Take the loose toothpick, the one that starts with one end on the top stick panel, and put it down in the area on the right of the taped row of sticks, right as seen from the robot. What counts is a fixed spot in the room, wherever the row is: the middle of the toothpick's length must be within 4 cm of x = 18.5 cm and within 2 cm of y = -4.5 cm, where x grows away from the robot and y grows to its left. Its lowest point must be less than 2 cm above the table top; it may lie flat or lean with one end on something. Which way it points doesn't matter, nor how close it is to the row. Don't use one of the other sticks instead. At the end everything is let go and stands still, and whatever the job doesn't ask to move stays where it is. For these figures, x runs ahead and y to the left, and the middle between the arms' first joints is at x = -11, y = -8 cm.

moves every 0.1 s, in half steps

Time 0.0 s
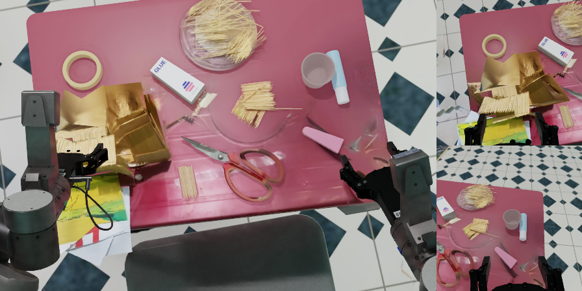C579 R560742298477557579596499529070e600670177 L442745300503584554600496500071e421692187

R492506509497494495494
R485510518493488491494
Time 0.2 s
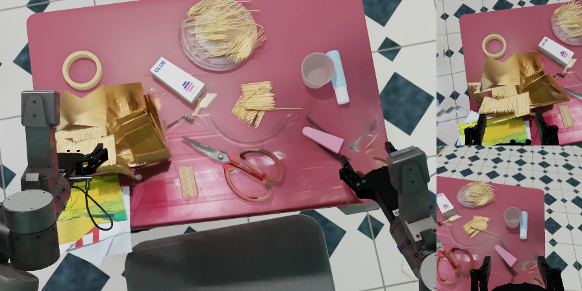C579 R559743298476560577595498531067e601671179 L442745300503584554600496500071e421692187

R475512530492478487491
R470514538488474484494
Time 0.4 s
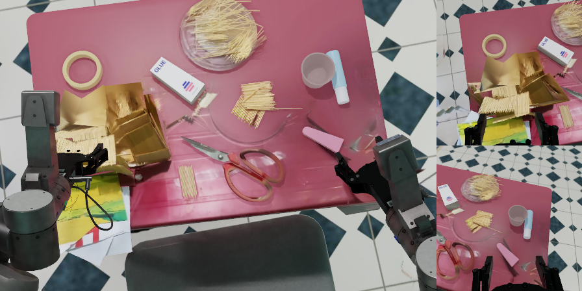C579 R557745301473565572592494539062e604674184 L442745300503584554600496500071e421692187

R468518546489472482491
R468518549489470480493
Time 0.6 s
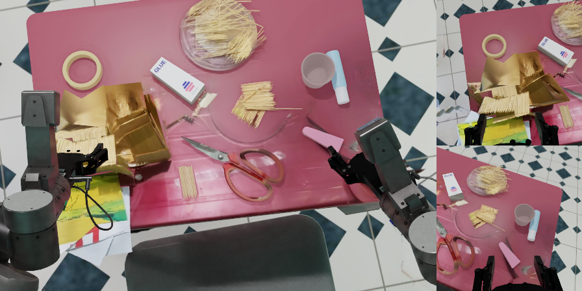C579 R554748304471570565587491549056e607679192 L442745300503584554600496500071e421692187

R468520548487470480490
R468518548489470480493
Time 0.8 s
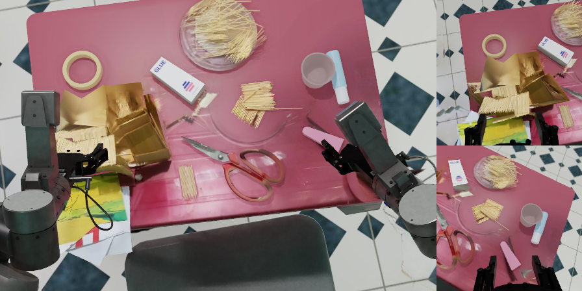C579 R550751308470576557580488558050e610684202 L442745300503584554600496500071e421692187

R470522548489470480491
R470524548489470480494
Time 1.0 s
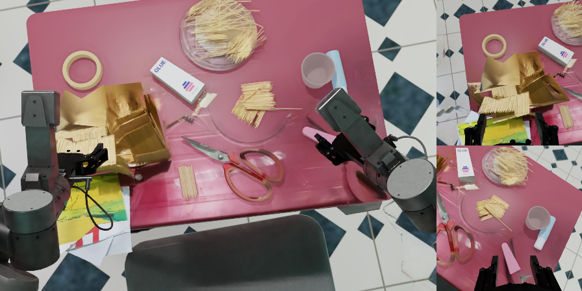C579 R547754311469581550572486568045e612687213 L442745300503584554600496500071e421692187

R472524548489472480491
R472526546489472480493
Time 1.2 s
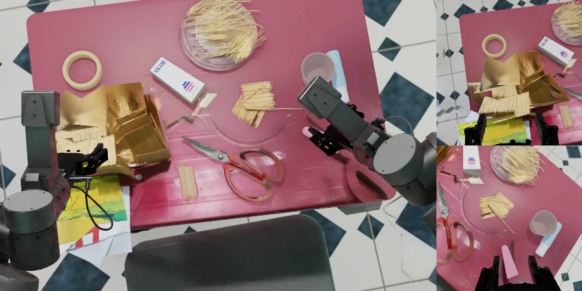C579 R544758315471586542564485575040e612689224 L442745300503584554600496500071e421692187

R475530545489470480490
R477532543487470480493
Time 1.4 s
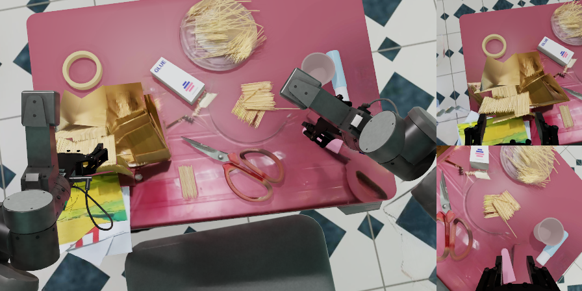C579 R541762318472590534554485583034e612689236 L442745300503584554600496500071e421692187

R481534542487472480491
R481536542489472480494
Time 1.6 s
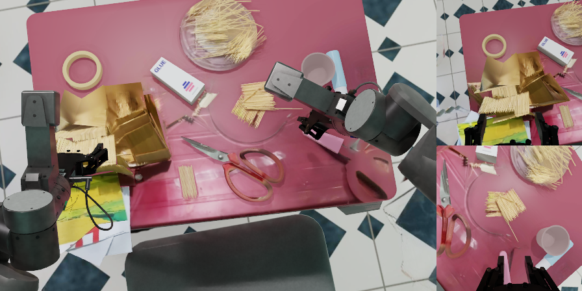C579 R540766321476593526544487589028e609688246 L442745300503584554600496500071e421692187

R482540538487472478491
R480540533487472480493
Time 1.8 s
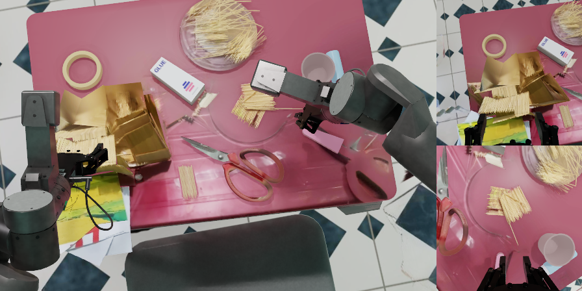C579 R538771323481596519534489593023e606687256 L442745300503584554600496500071e421692187

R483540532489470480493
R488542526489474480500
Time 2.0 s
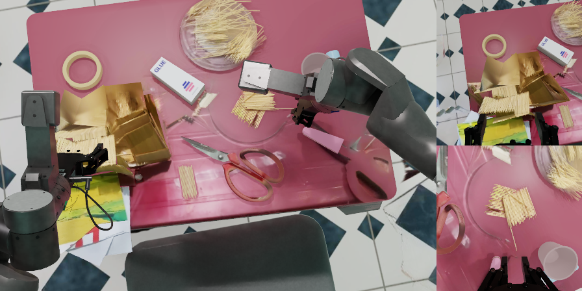C579 R537776326486598512523491597019e601686264 L442745300503584554600496500071e421692187

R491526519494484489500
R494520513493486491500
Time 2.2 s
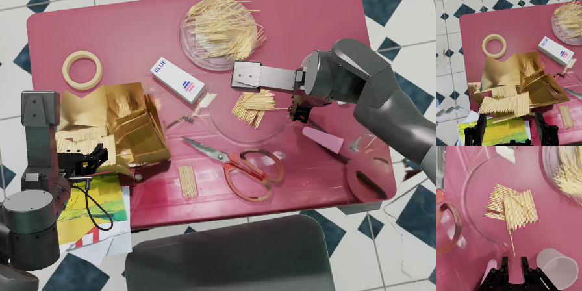C579 R536778327489599509517493598018e597686268 L442745300503584554600496500071e421692187

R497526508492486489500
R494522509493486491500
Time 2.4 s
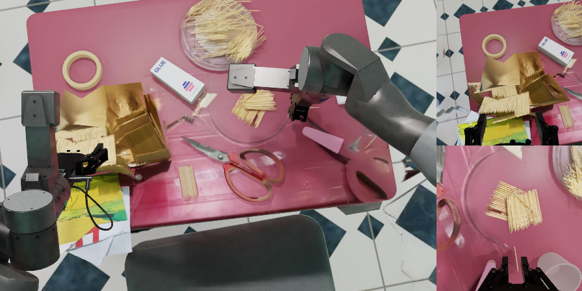C579 R536781327492600505512496599018e594685271 L442745300503584554600496500071e421692187

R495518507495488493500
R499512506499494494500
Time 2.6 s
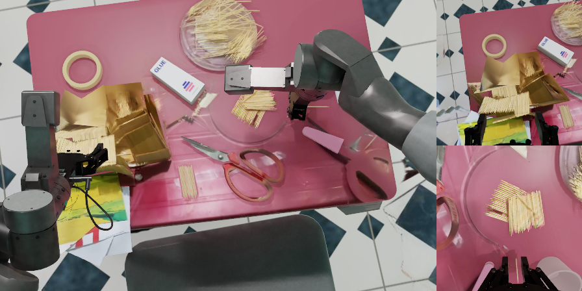C579 R535783328495600504508497600018e591685273 L442745300503584554600496500071e421692187

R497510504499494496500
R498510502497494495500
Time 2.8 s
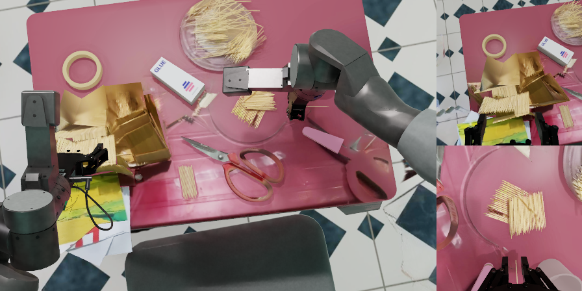C579 R535784328496600503506498600018e590685274 L442745300503584554600496500071e421692187

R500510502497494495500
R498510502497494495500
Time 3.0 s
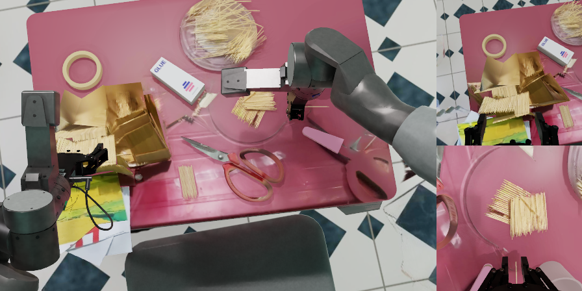C579 R535785328498600501504499600018e588685275 L442745300503584554600496500071e421692187

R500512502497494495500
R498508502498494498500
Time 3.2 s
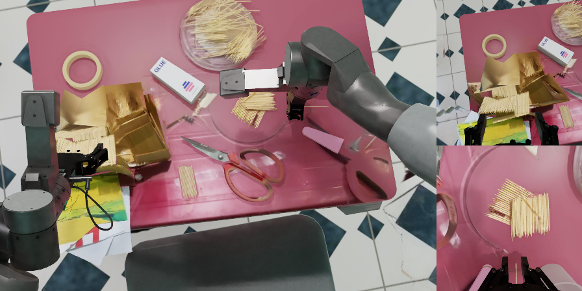C579 R535786328499600500502500600018e586684276 L442745300503584554600496500071e421692187

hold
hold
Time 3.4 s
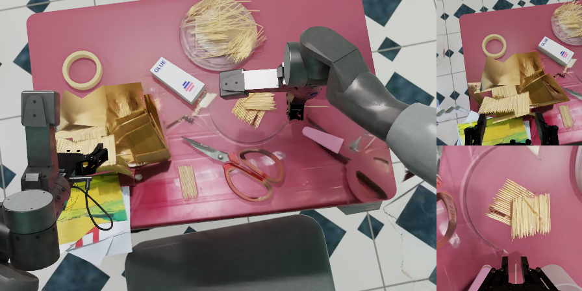C579 R535787328499600500502500600018e586684276 L442745300503584554600496500071e421692187

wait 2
R504500503500488500500
R508502501500478500500
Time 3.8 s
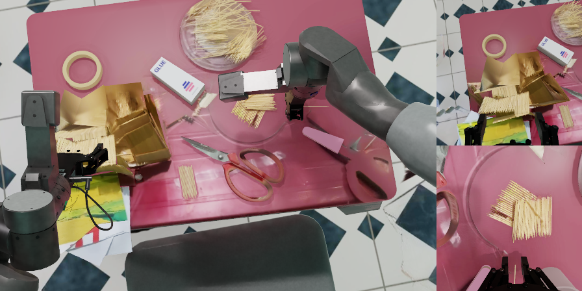C579 R535787328499600500495500600018e586684276 L442745300503584554600496500071e421692187

R514502502500480498500
R516502503500480498505
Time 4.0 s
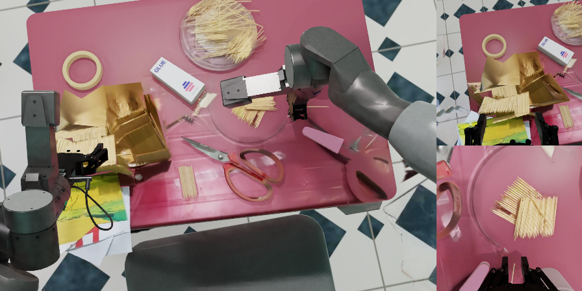C579 R536787328499600500488500599019e587683277 L442745300503584554600496500071e421692187

R515502505500476498505
R517502505500476498500
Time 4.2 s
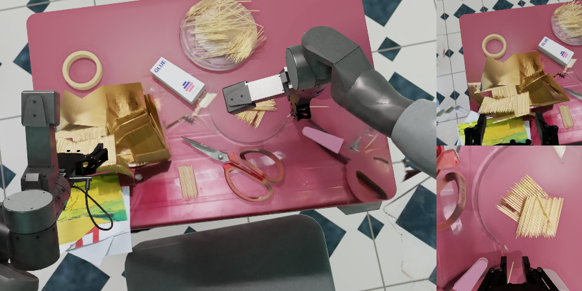C579 R537787328499600500478500598022e587682277 L442745300503584554600496500071e421692187

R514502504500486500500
R514502502500486500500
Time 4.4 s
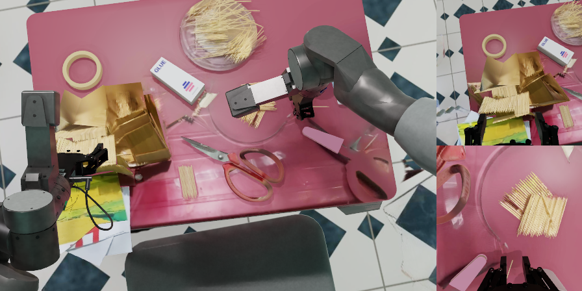C579 R538787328499600500473500596022e588682278 L442745300503584554600496500071e421692187

R516504503500478500500
R516504503500476498500
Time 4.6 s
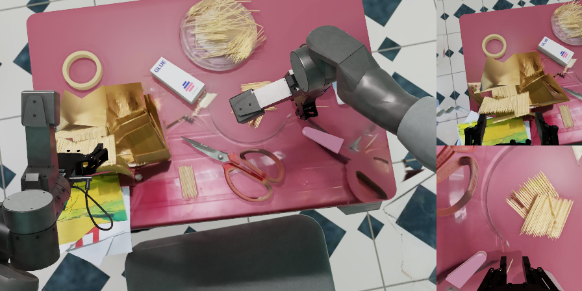C579 R539788329499600500465500593022e589681278 L442745300503584554600496500071e421692187

R514504504500484498500
R512504502500484500500
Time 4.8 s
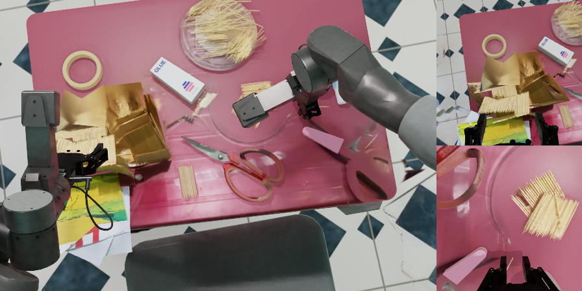C579 R540788329499600499459500591022e589681278 L442745300503584554600496500071e421692187

R514504502500480500500
R517506505502478498500
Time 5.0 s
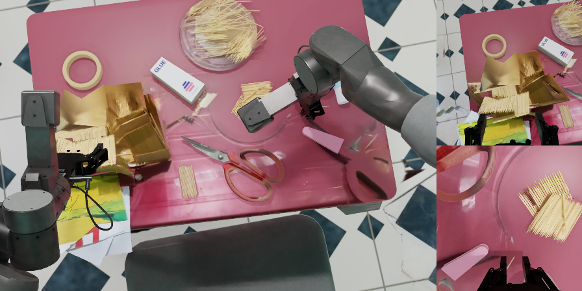C579 R541789329499600499451500587022e589680279 L442745300503584554600496500071e421692187

R513504506502484498500
R512506504500488500500
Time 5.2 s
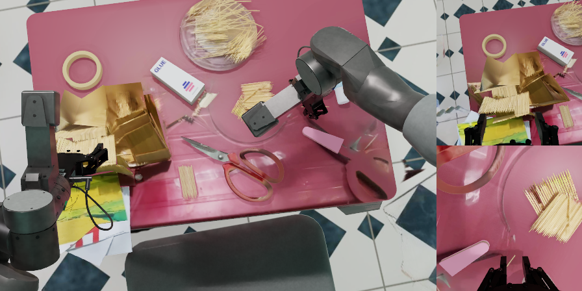C579 R542789329499600499446500584022e590680279 L442745300503584554600496500071e421692187

R510506504500488500500
R512506504500490498500
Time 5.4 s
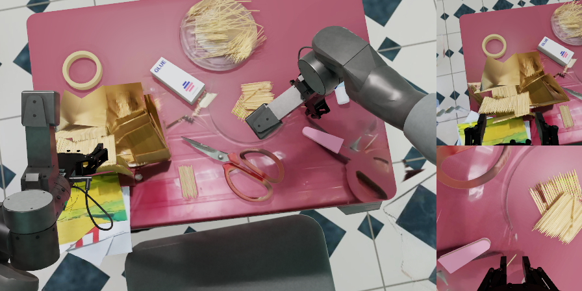C579 R543790329500600499443500582022e589680279 L442745300503584554600496500071e421692187

R508508503
R504510503
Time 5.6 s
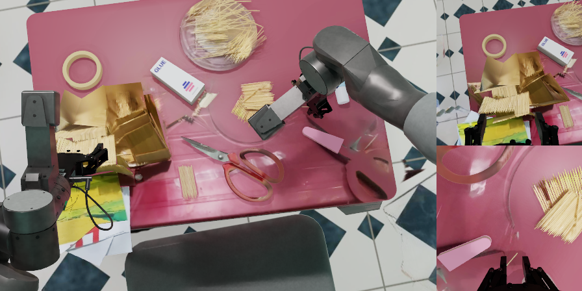C579 R544791329500600499442501581022e589680279 L442745300503584554600496500071e421692187

R500508500
R500508498
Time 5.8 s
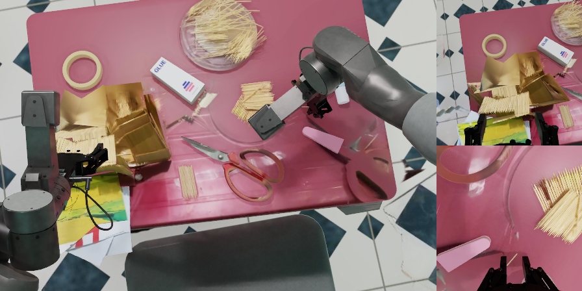C579 R544791330500600500442500581022e589680279 L442745300503584554600496500071e421692187

R500510498
R500510498
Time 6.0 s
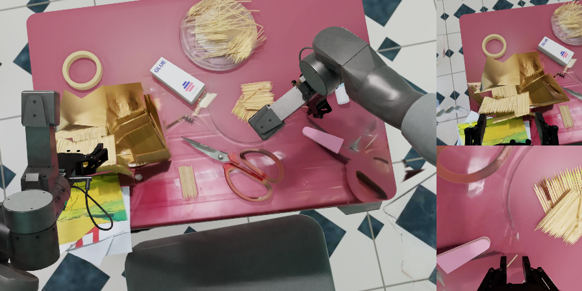C579 R544792330500600500442500581022e588680279 L442745300503584554600496500071e421692187

R498510498
R500500500
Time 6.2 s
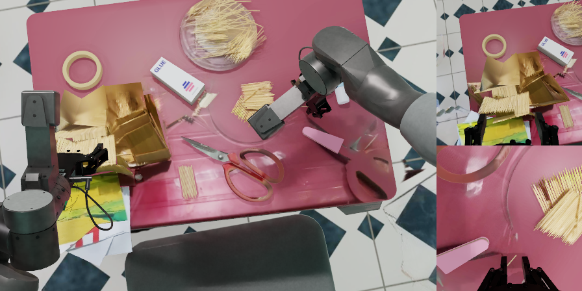C579 R544792330500600500442500581021e588680279 L442745300503584554600496500071e421692187

R500500500
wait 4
R505500497
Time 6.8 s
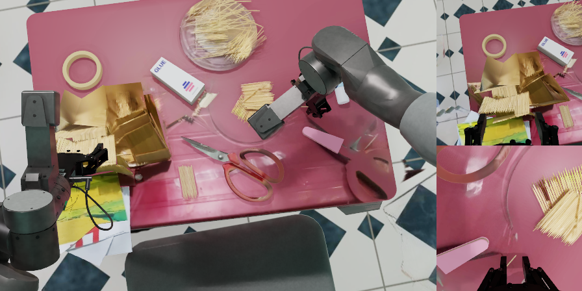C579 R543792330500600500442500581022e588680279 L442745300503584554600496500071e421692187

R507498493
R507498493
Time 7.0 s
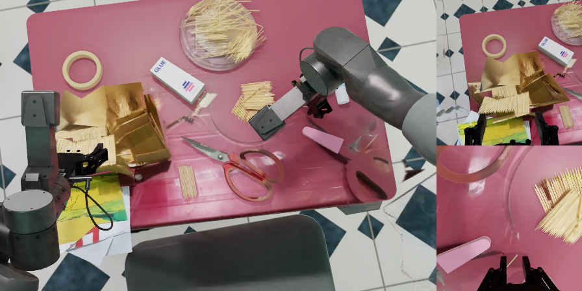C579 R544792329500600500442500581022e589680279 L442745300503584554600496500071e421692187

R505500497
hold
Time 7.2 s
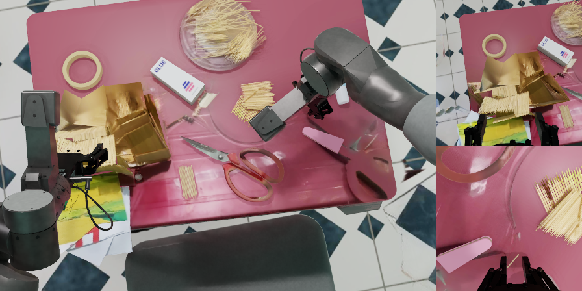C579 R544792329500600500442500581022e589680279 L442745300503584554600496500071e421692187

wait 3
R502506498
R502510500502500502494
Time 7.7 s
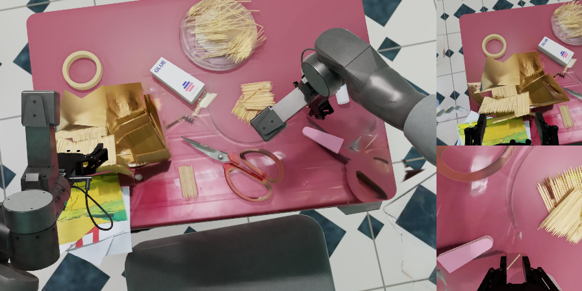C579 R545792329500600500442500581021e589680279 L442745300503584554600496500071e421692187

R498510500502500502494
R501510496500500500492
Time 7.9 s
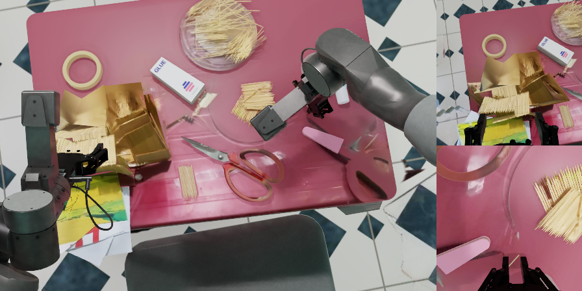C579 R544792330499600501442499581015e589680279 L442745300503584554600496500071e421692187

R503510494498500500495
R503510492498500500494
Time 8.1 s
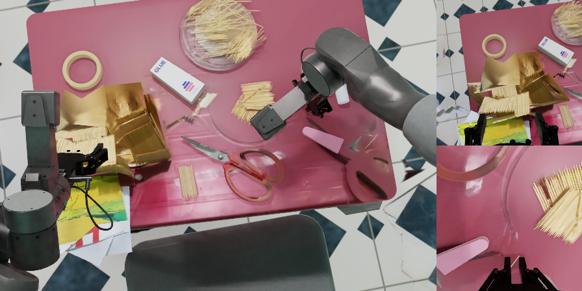C579 R544792330498600501442499581010e589680279 L442745300503584554600496500071e421692187

R504510490
R504510490
